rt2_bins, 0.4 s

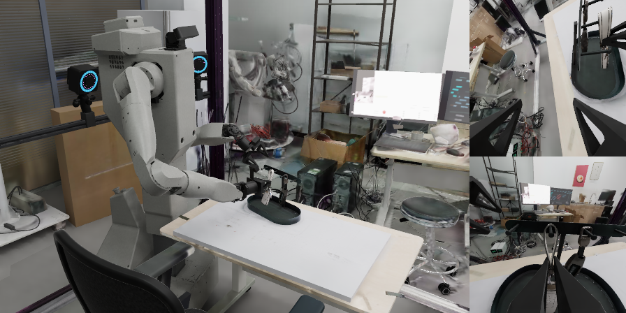R 496 90 143, 53 85 -4, 85 -53 7, 10. L 416 260 183, 78 -3 -63, -34 -86 -38, 89. Camera 945 -1668 933, -31 89 -34, 94 33 0

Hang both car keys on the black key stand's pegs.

0 132 134 126 128 128 128 255 128 128 128 128 128 128 2
